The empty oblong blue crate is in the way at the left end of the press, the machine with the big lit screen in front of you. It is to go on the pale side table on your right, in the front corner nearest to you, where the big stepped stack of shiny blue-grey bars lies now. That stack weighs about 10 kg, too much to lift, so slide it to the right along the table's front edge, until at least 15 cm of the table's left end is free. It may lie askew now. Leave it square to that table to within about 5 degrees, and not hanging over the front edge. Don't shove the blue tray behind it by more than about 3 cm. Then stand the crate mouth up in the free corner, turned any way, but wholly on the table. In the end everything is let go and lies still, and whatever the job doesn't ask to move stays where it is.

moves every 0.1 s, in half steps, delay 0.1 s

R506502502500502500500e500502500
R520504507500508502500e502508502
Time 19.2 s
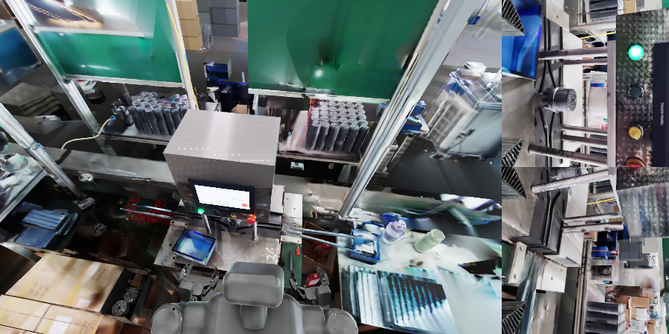C548 R556772346485527595599502515106e567720206 L447772349519526595598500480105e423720212

R541510512500518506500e502516506
R563518518500526508500e503524510
R581528521497534510500e505534514
R595534519495540512500e507540518
R605542516495546514500e507544522
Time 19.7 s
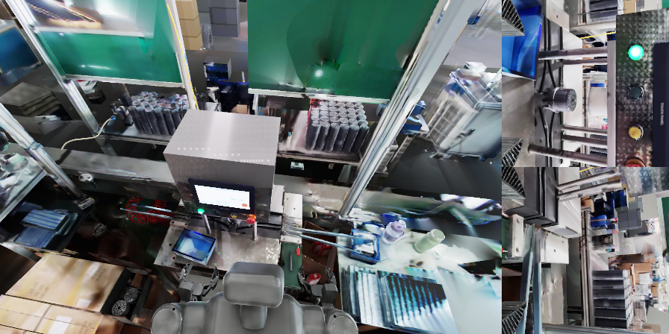C548 R571777349505528596599510492106e568725209 L447772349519526595598500480105e423720212

R612552510493550516500e507550526
R612562502489550517500e506552530
R609568494487552519500e508552535
R603576486483554521500e510554539
R589582479481552523500e510554543
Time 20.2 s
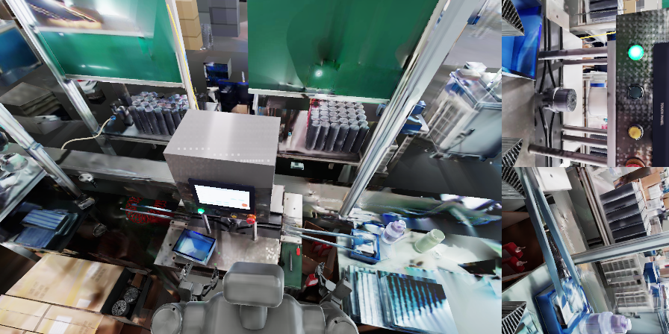C548 R597790349539539583585521451106e569735214 L447772349519526595598500480105e423720212

R576582474479550523500e509552545
R560584469477546523500e509550547
R542580468475542525500e509546549
R526574465474540527500e509542549
R514562469475536525500e507538548
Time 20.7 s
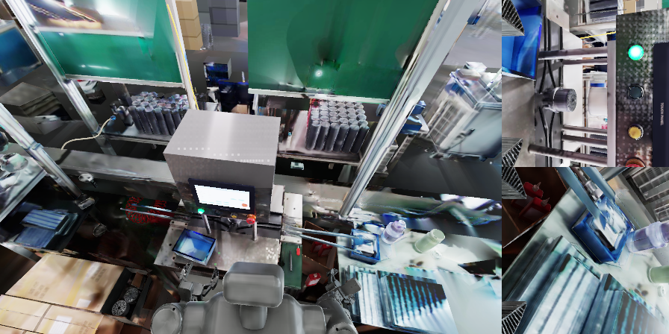C548 R614815338557568545545520413106e571749226 L447772349519526595598500480105e423720212

R502554472475530523500e507534546
R493544476477524523500e508530543
R489534479479520521500e506524538
R489524483481516517500e506520534
R489518489485512513500e504516528
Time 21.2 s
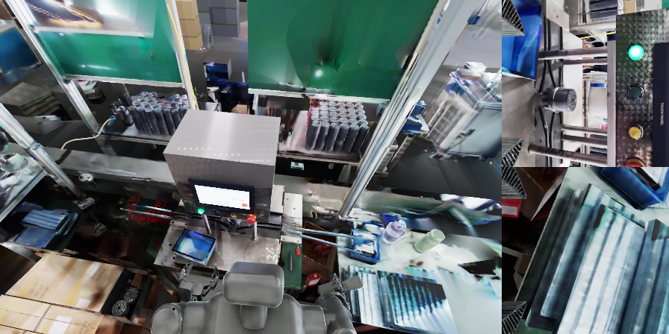C548 R613827331549585517521507403106e573756236 L447772349519526595598500480105e423720212

R492512494489508509500e503512520
R496506498494504506500e501506512
Re502502504
hold
hold
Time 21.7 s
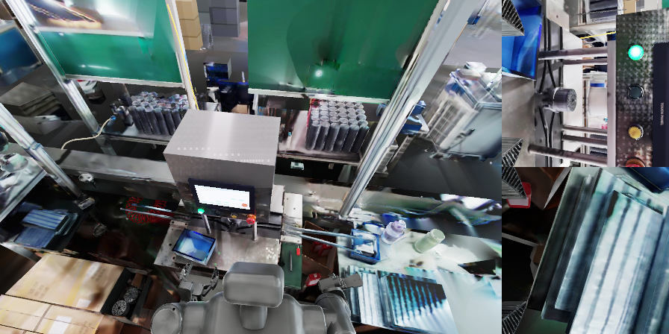C548 R611830329543590507515500401106e574759241 L447772349519526595598500480105e423720212

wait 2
R512524499501512510500
R520548501501524520500
R530560502501530522500e532510538
R528558504501530522500e544506537
R532556502499526520500
R528556504501524522500
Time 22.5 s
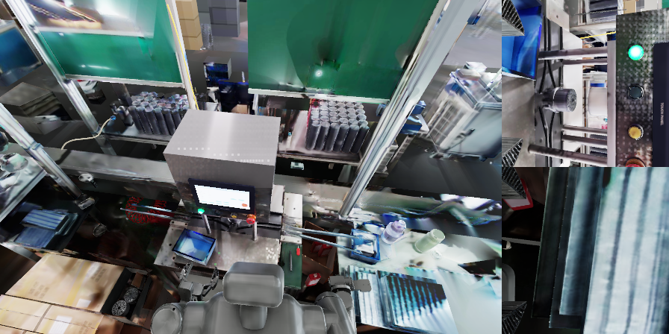C548 R615842329527596500494501400106e579760247 L447772349519526595598500480105e423720212

R538542500501518516500
R542528496500514508500e543492520
R540516496500508502500e545486511
R538510494
R526506493
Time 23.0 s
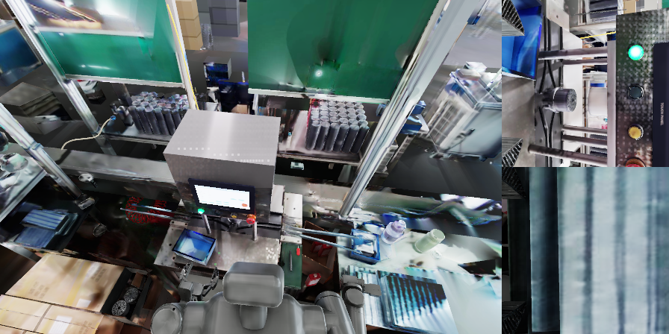C548 R624850329517598498481501402106e585760253 L447772349519526595598500480105e423720212

R522500495
R526494497500504500500
R532492496
R538490494500504496500e524488499
R544488495500504492500e528486500
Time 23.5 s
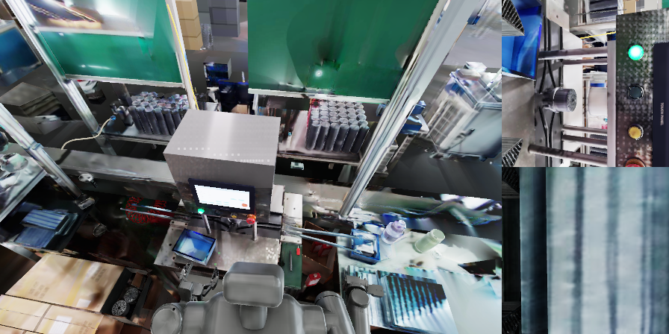C548 R625851328513599498482500402106e588759254 L447772349519526595598500480105e423720212

R548488493499506490500
R548486493499506490500
R548486493498506492500
R546488495498506492500
R548488495498506492500
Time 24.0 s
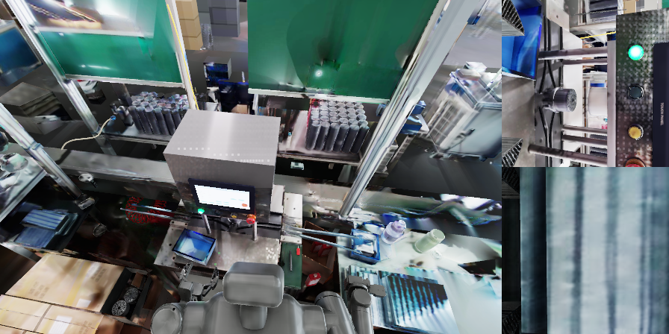C548 R627851328513599498482500402106e591758254 L447772349519526595598500480105e423720212

R550488495501504490500e524486499
R550490493501504490500e524486499
R548490493499504490500
R544490495499504490500
R542490494498504492500
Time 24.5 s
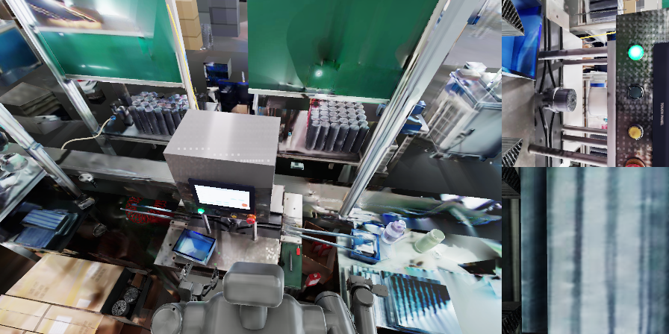C548 R630850328514599498481500402106e594756254 L447772349519526595598500480105e423720212

R544490495498504492500
R546490495498504492500
R548490495499504490500e524486503
R548490497501504490500e526484501
R548490495499502490500
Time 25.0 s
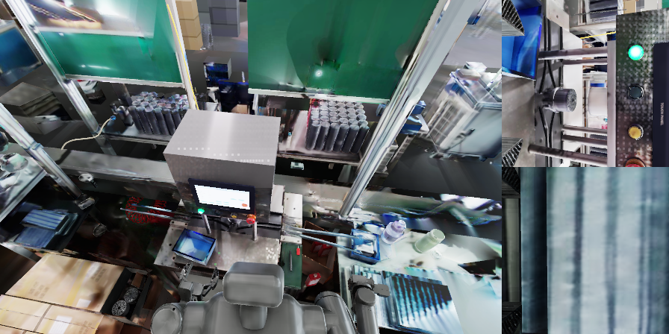C548 R632850329513599497481500402107e596755255 L447772349519526595598500480105e423720212

R548490493499502490500
R546490495498502492500
R544490495500502492500
R546490495501504490500
R548490495499504490500
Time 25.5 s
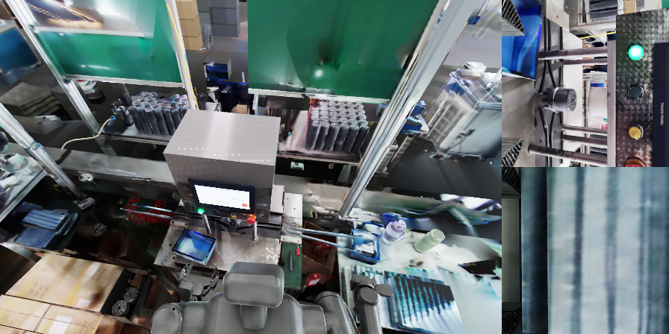C548 R634850328514599497481500402107e598754256 L447772349519526595598500480105e423720212

R552490495499502490500e522486505
R552488495499502490500e524484505
R552488495499502490500
R548490495499504490500
R546490495500504492500
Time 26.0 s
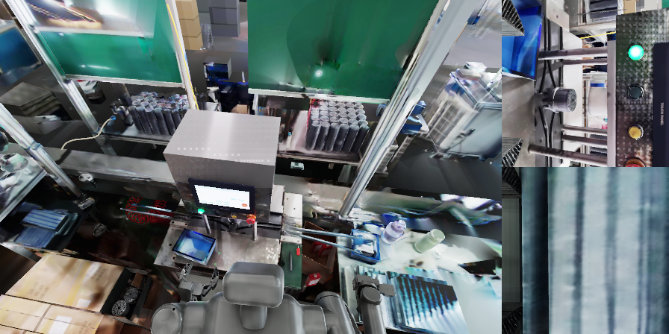C548 R638850328515599497481500402107e600752256 L447772349519526595598500480105e423720212

R548490495500502492500
R552490495498502492500
R554488493499502490500
R554486495499504490500
R552488497501504490500
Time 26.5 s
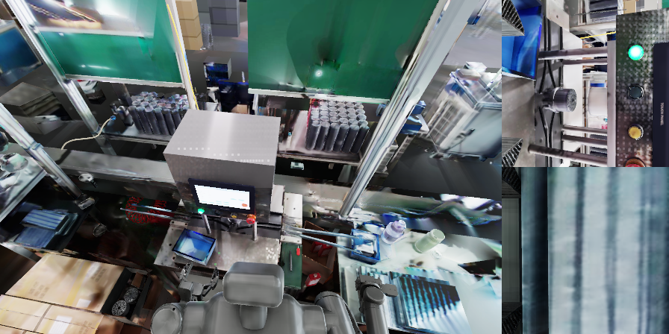C548 R641850328515599497482499402107e602752258 L447772349519526595598500480105e423720212

R552488497501502490500
R554488495501502490500e522484505
R556486495499502490500e522484507
R556486495499502490500
R554486497499504490500
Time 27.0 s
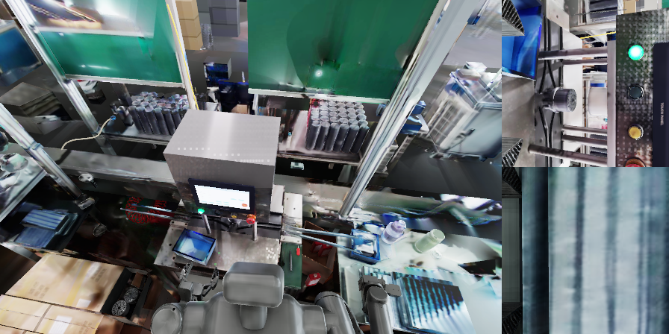C548 R646850328516599497482500402107e605750259 L447772349519526595598500480105e423720212

R550488497499504490500
R550488497500502492500
R550488497500502492500
R552486495499502490500
R554486497499502490500
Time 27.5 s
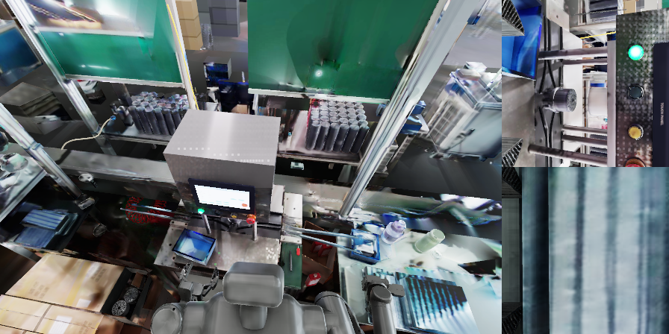C548 R649850328516599497482500402107e606749260 L447772349519526595598500480105e423720212

R554486497499502490500
R552486497501502490500
R544486497501502490500
R530490498500502492500
R522492497498502492500
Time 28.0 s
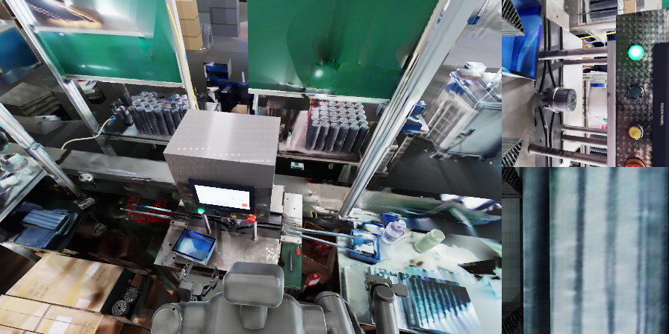C548 R653849328518598497482500402107e607748261 L447772349519526595598500480105e423720212

R516494497498500492500
R512494497500500494500
R512494497
R512496497
R512496499
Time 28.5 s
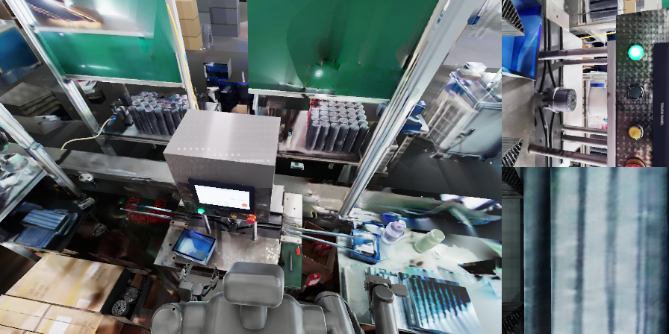C548 R654849328519598497482500402107e607748261 L447772349519526595598500480105e423720212

R512496499
R512496497
R512496497
R512496499
R512496499
R512496497
R512496497
R512496499
R512496499
R512496497
R520496497
R528498498498504496500
R532496498498504496500
R536492496498504494500
R538488494498504492500
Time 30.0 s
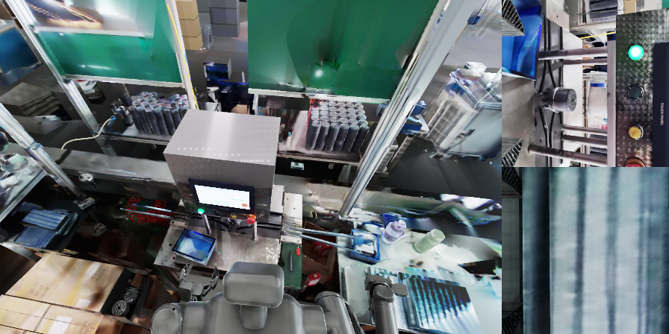C548 R654850329518598497482500402107e607749262 L447772349519526595598500480105e423720212

R541488492500504492500
R542488494500504492500
R544488495498504492500
R546486495498504492500
R544486495498504492500
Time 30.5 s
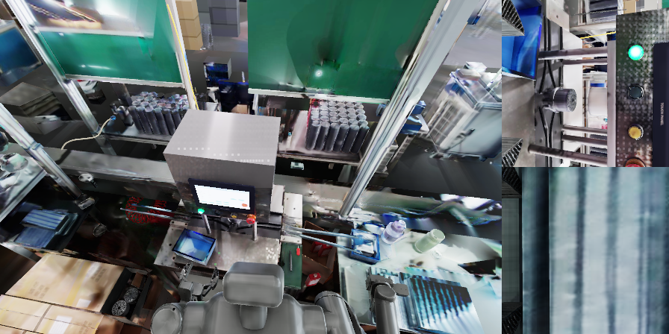C548 R655850329517598497481500402107e608748263 L447772349519526595598500480105e423720212

R542488494498502492500
R542488496498502492500
R544488497499502490500
R542488496499502490500
R542488496500502492500
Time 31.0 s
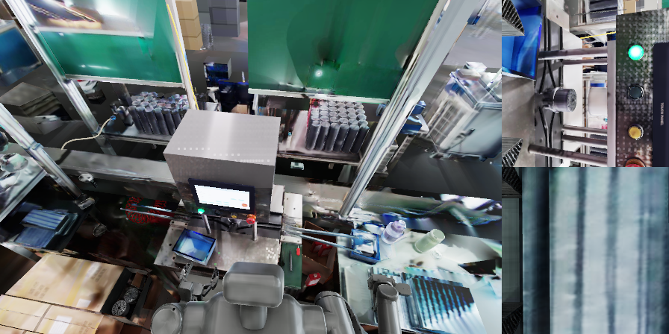C548 R658850329517598496481500402107e609748265 L447772349519526595598500480105e423720212

R544488499500502492500
R546486497498502492500
R548486497499502490500
R546486499499502490500
R546486499499502490500
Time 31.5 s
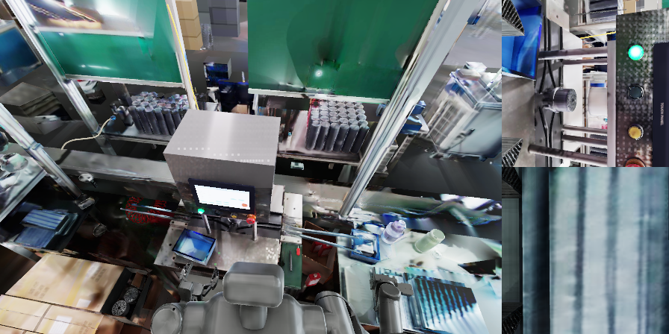C548 R660850329518598496481500402107e610747266 L447772349519526595598500480105e423720212

R546486497498500492500
R548486497500500492500
R548486497501502490500
R548484499499502490500
R548486499498500492500
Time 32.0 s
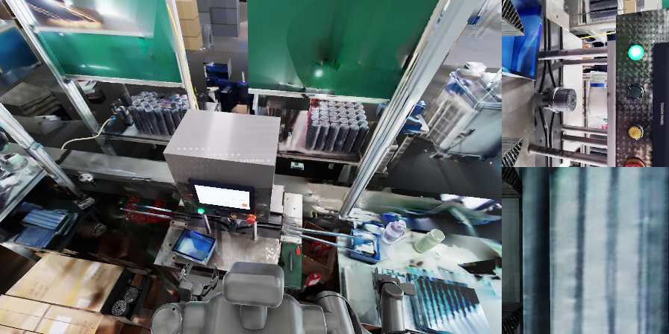C548 R664850329518598496481500402107e611746268 L447772349519526595598500480105e423720212

R550484499498500492500
R552484499499502490500
R550484499501500490500
R550484501501500490500
R552484499498500492500
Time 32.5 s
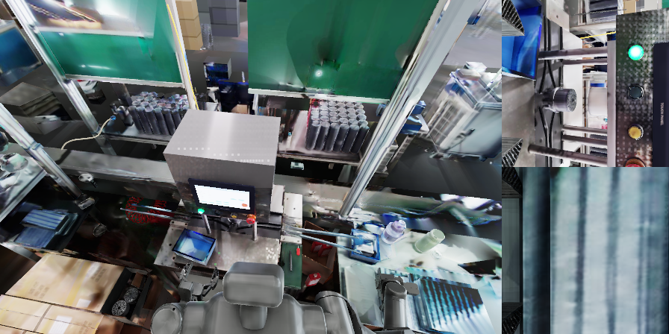C548 R668850330519598496481500402107e612745271 L447772349519526595598500480105e423720212

R554482499498500492500
R554482501499502490500
R554482501499502490500
R552482501501500490500
R554482499501500490500
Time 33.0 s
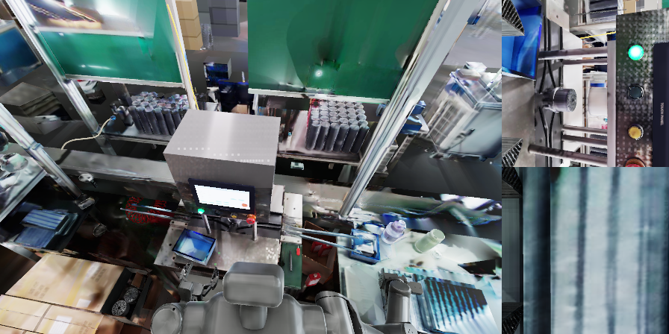C548 R672850330519598496481499402107e614744275 L447772349519526595598500480105e423720212

R556482499499500490500
R550482497499500490500
R544482497498500492500
R510480499498498492500
R482476501499498490500
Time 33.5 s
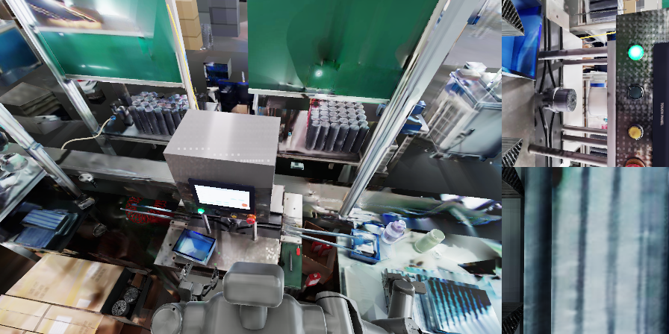C548 R677849331520598496481500402107e615743278 L447772349519526595598500480105e423720212

R454476499498494492500
R428486498500490498500
R423470486500482496495
R425452474500476496495
R426440466500470496485
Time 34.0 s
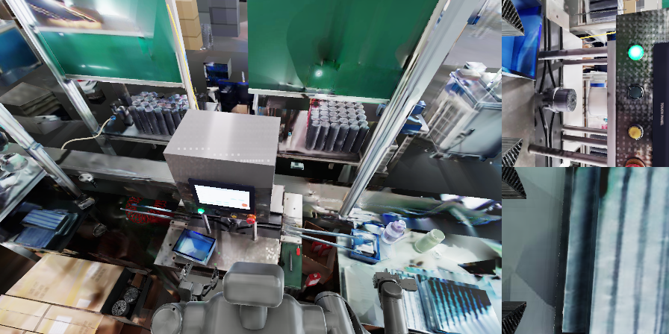C548 R664841330526596498490501401105e612743262 L447772349519526595598500480105e423720212

R428434460500468494487
R426432458500468494479e481464405
R426434458500468496485e477460413
R428434460500468496479
R430432460500468494485
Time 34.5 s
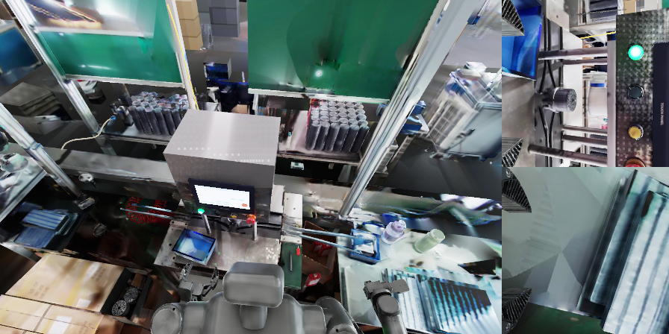C548 R648826322529595506515501401084e609735241 L447772349519526595598500480105e423720212

R428432460500468494479
R426430460500468494485
R455458475500480496490
R485486489500494500500
hold
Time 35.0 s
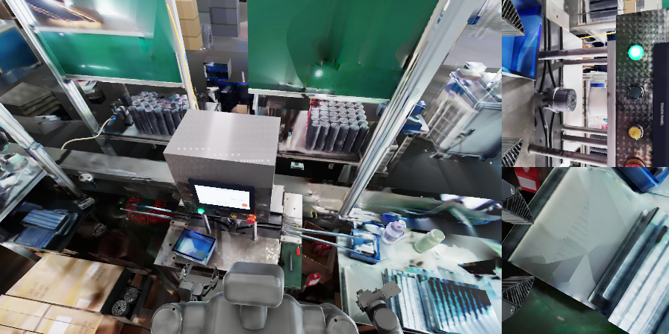C548 R632811314531594514539500408059e603724225 L447772349519526595598500480105e423720212

hold
hold
hold
R521514489498498500500
R541530480
R558536473496498496493
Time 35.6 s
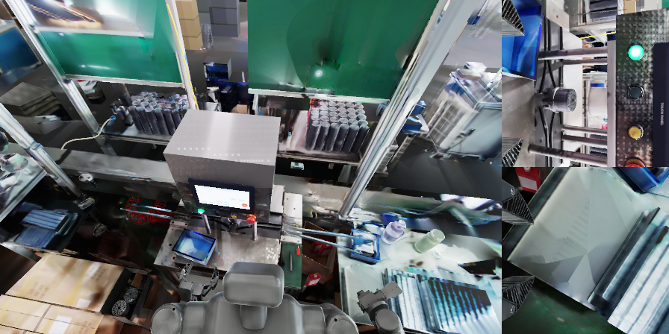C548 R634813313530594514540501408059e604723225 L447772349519526595598500480105e423720212

R556536473494498496492
R554538473494498498491
R554540471496498498494
R554538471496498498493
R554538471494498498494
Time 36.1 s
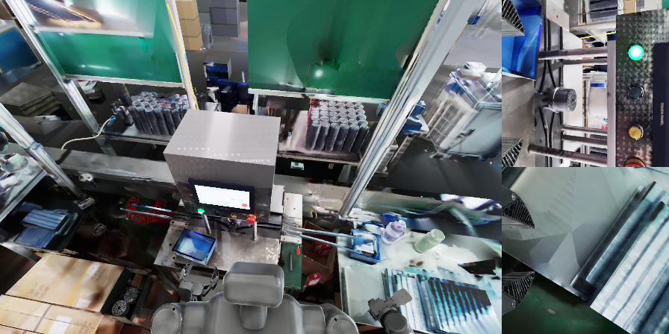C548 R647822307533594513542498409049e607721227 L447772349519526595598500480105e423720212

R554538473494496498492
R554538473496496500494
R554538473496498500493
R554538473496498498495
R547536477496498498493
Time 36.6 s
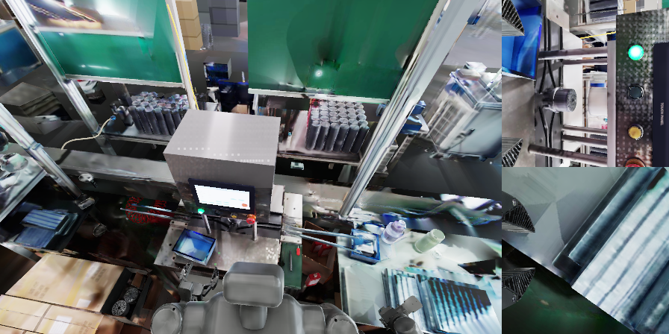C548 R661831301533594511545494411040e611721232 L447772349519526595598500480105e423720212

R541530478496498498495
R533524484
R519514489
R515512491498500500495
R516512493
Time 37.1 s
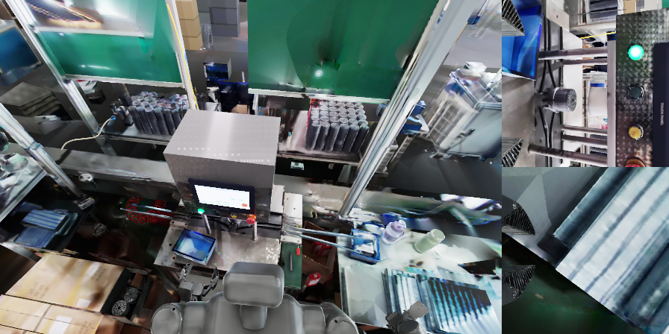C548 R669837297534593510546492411034e614722235 L447772349519526595598500480105e423720212

R516512493498498500500
R514512493
R512510495
R512510493498500498500
R510508495
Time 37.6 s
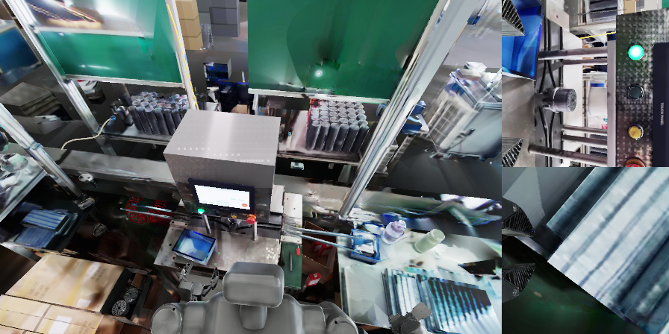C548 R672839295534594509546492412030e615722238 L447772349519526595598500480105e423720212

R510508497
R506504498
hold
hold
hold
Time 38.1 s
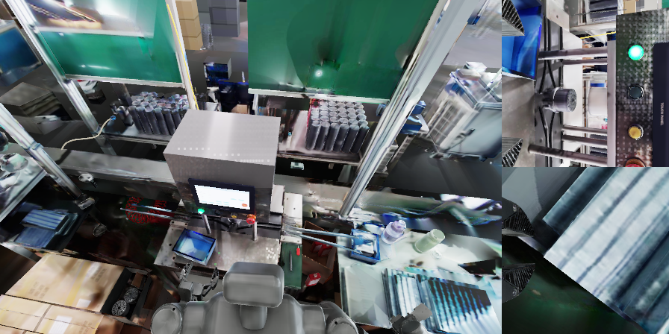C548 R674840294535593509546491412030e616723239 L447772349519526595598500480105e423720212

R514504503498498500500
R526506505
R529502512
R527500512
R522498509500500498500
R520494507502500496500
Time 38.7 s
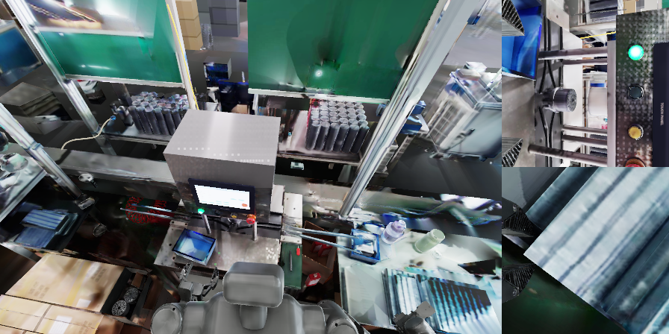C548 R679841296535593508547490412030e618723243 L447772349519526595598500480105e423720212

R516494505502500494500
R520490505502500494500
R524490507500500494500
R526488507500500492500
R528486508502502492500
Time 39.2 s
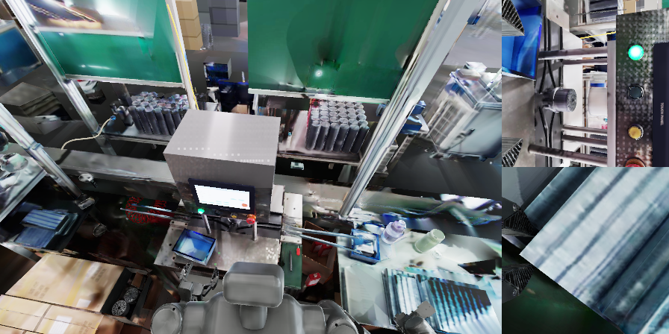C548 R679841297535593509548490413031e618723243 L447772349519526595598500480105e423720212

R529486510502502492500
R531486510502502492500
R536486508503500490500
R538484508503500490500
R540484508503502490500
R542484508501502490500
R544482508501500490500
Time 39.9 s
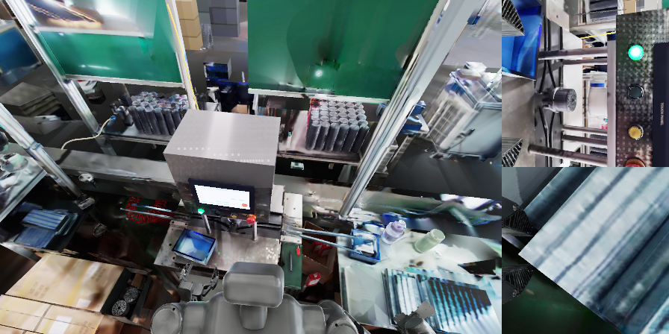C548 R680842297535593509548491413032e618723244 L447772349519526595598500480105e423720212

R544482508503500490500
R543480510503502488500
R546480509501502488500
R545480511503502488500
R547480511503500488500
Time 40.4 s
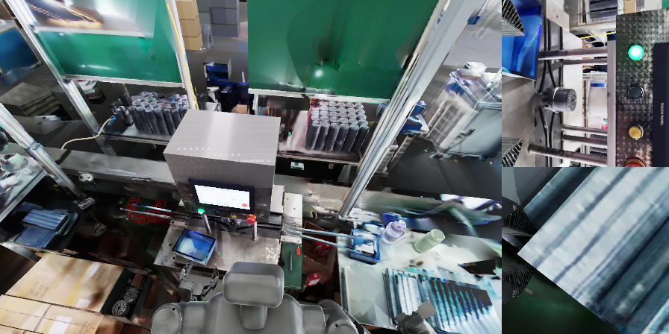C548 R681842297535593509549490413032e619724245 L447772349519526595598500480105e423720212

R547478511503500488500
R547478511503500488500
R547478511503502488500
R547478511501502488500
R547478511501502488500
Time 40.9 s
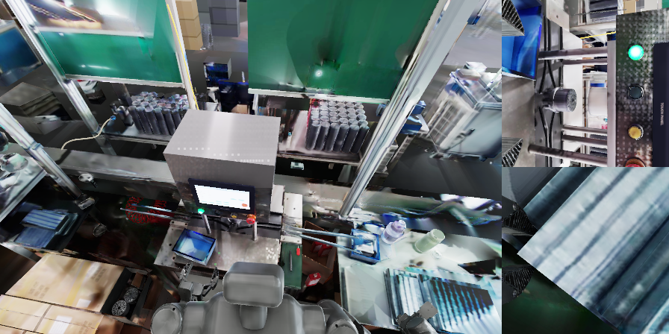C548 R683842296536593510550490414033e619724245 L447772349519526595598500480105e423720212

R545478511503500488500
R500500500500500500500
R500500500500500500500
R494498502
R496498502
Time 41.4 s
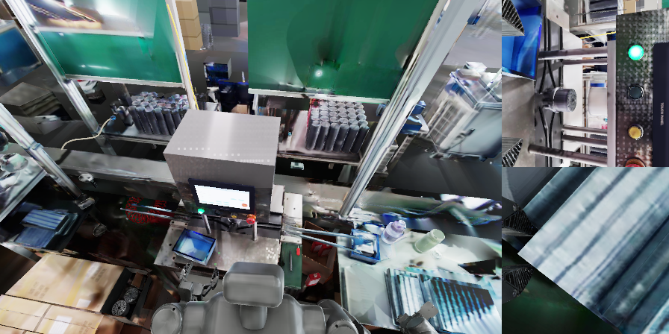C548 R684842296536593510550490414032e619724246 L447772349519526595598500480105e423720212

R498498502
hold
hold
R498498502503500488500
R498496500505498478500
R494498500505498474500
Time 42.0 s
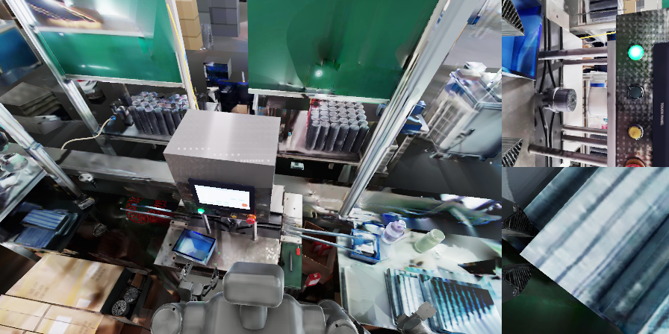C548 R684842296540591510549488414030e618724244 L447772349519526595598500480105e423720212

R492498498505500474500
R500496502505500482500
R508496506502500494500
R515492511500500496500
R518490509
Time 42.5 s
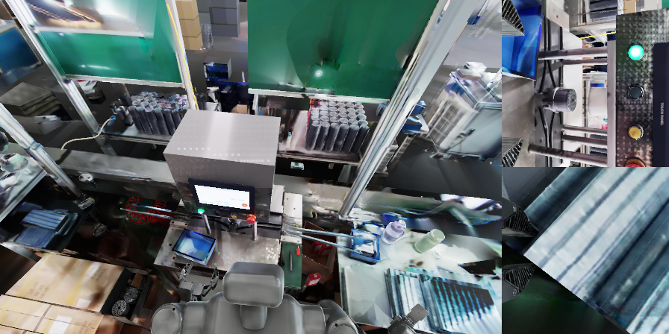C548 R684841296555583514548483414031e613727238 L447772349519526595598500480105e423720212

R518486509502500494500
R521484511502500494500
R521484511502500492500
R523482511502502492500
R525482511502502492500
R527482512504500492500
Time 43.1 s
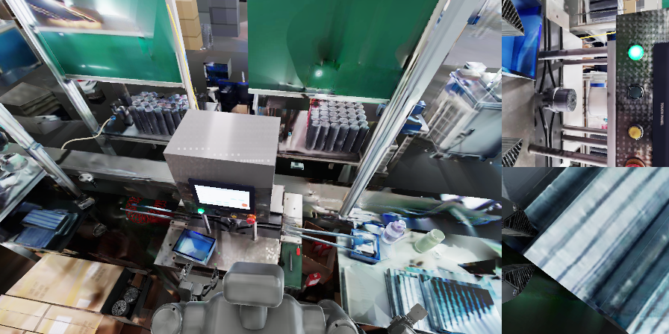C548 R684841296555582514548482414031e613728238 L447772349519526595598500480105e423720212

R529482512504500492500
R531482512502500492500
R531482510502500492500
R533480510502500492500
R533480510502500492500
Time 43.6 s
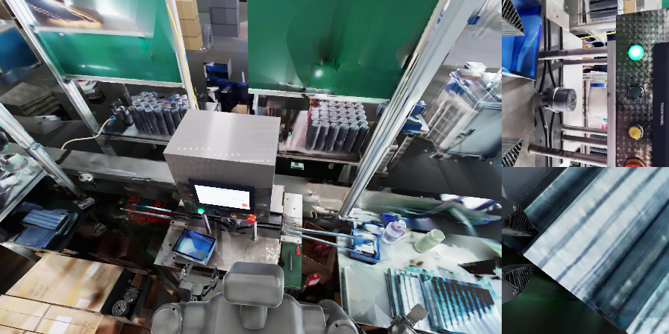C548 R684841297555582515548483414031e613728238 L447772349519526595598500480105e423720212

R500500500500500500500
R500500500
R502496504
R496498504
R496498502
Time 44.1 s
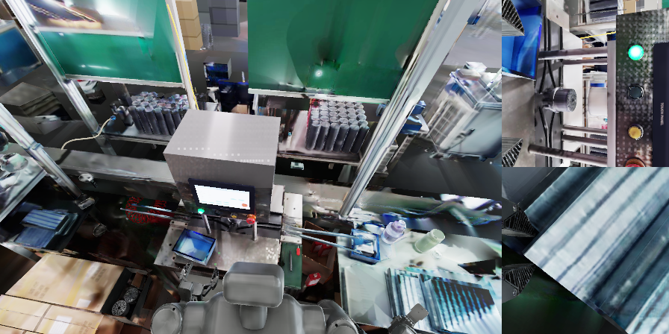C548 R684841297555582514548483414031e613728238 L447772349519526595598500480105e423720212

hold
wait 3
R500504506
R501508512502500502500
R501504516504500502500
R503498520
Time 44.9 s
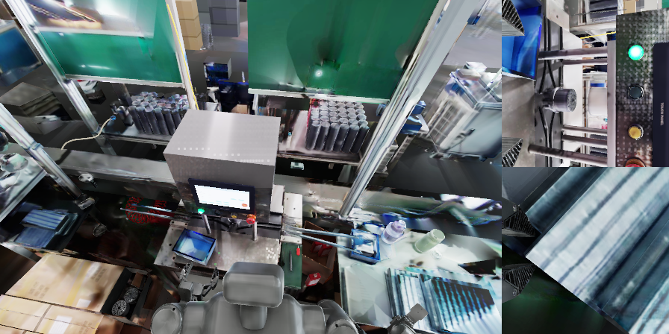C548 R684842297555582514548483414031e613728238 L447772349519526595598500480105e423720212

R503496524506498498500
R503494526506496498500
R502492528506496498500
R502492532506498500500
R502492534506498500500
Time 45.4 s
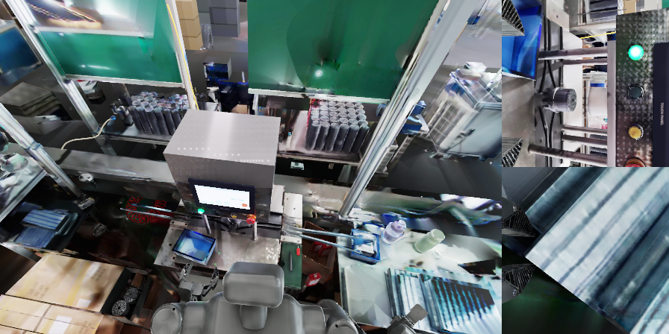C548 R684842297555582514548483414031e612729239 L447772349519526595598500480105e423720212

R502490538506498498500
R502490540506498498500
R502490540506498500500
R501490544508498500500
R501490544506498498500
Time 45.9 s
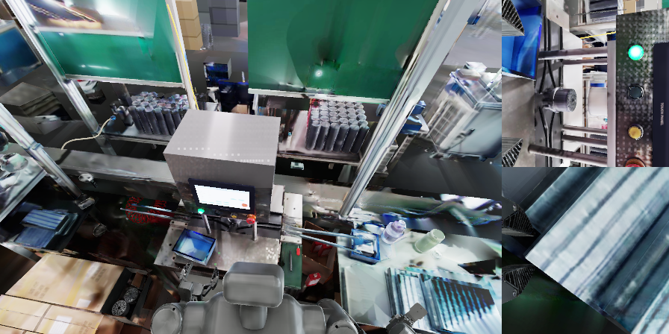C548 R684842297555582513546483413032e612729239 L447772349519526595598500480105e423720212

R499488544506498498500
R500500500500500500500
R500500500
R500498504
R502498504
